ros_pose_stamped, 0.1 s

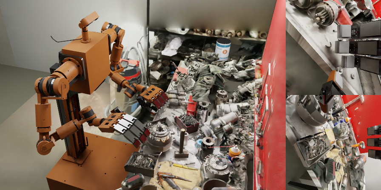R 465 -356 209, 55 25 -80, -37 93 3, 114, tips -129 -32 146, -226 -161 109, -205 -195 105, -176 -220 91. L 452 93 16, 28 11 -95, 94 16 30, 13, tips -133 67 122, -122 93 113, -85 106 114, -62 130 103. Camera 915 -1471 1281, -28 78 -56, 94 34 0
right_pose: {position: {x: 0.4649, y: -0.3562, z: 0.2094}, orientation: {x: -0.172, y: 0.932, z: 0.075, w: 0.309}}
right_gripper: {position: 0.1140}
right_thumb: {thumb_x: -0.1294, thumb_y: -0.0320, thumb_z: 0.1463}
right_index: {index_x: -0.2259, index_y: -0.1614, index_z: 0.1089}
right_middle: {middle_x: -0.2045, middle_y: -0.1947, middle_z: 0.1046}
right_ring: {ring_x: -0.1765, ring_y: -0.2203, ring_z: 0.0912}
left_pose: {position: {x: 0.4516, y: 0.0934, z: 0.0164}, orientation: {x: 0.633, y: 0.759, z: 0.135, w: 0.074}}
left_gripper: {position: 0.0128}
left_thumb: {thumb_x: -0.1332, thumb_y: 0.0665, thumb_z: 0.1225}
left_index: {index_x: -0.1219, index_y: 0.0928, index_z: 0.1129}
left_middle: {middle_x: -0.0845, middle_y: 0.1057, middle_z: 0.1137}
left_ring: {ring_x: -0.0621, ring_y: 0.1302, ring_z: 0.1030}

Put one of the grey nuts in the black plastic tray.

right_pose: {position: {x: 0.4650, y: -0.3563, z: 0.2094}, orientation: {x: -0.172, y: 0.932, z: 0.075, w: 0.309}}
right_thumb: {thumb_x: -0.1295, thumb_y: -0.0320, thumb_z: 0.1463}
right_index: {index_x: -0.2251, index_y: -0.1610, index_z: 0.1095}
right_middle: {middle_x: -0.2039, middle_y: -0.1943, middle_z: 0.1051}
right_ring: {ring_x: -0.1762, ring_y: -0.2200, ring_z: 0.0910}
left_pose: {position: {x: 0.4554, y: 0.0886, z: 0.0348}, orientation: {x: 0.632, y: 0.759, z: 0.131, w: 0.077}}
left_gripper: {position: 0.0120}
left_thumb: {thumb_x: -0.1327, thumb_y: 0.0661, thumb_z: 0.1230}
left_index: {index_x: -0.1219, index_y: 0.0928, index_z: 0.1130}
left_middle: {middle_x: -0.0848, middle_y: 0.1061, middle_z: 0.1138}
left_ring: {ring_x: -0.0623, ring_y: 0.1304, ring_z: 0.1031}
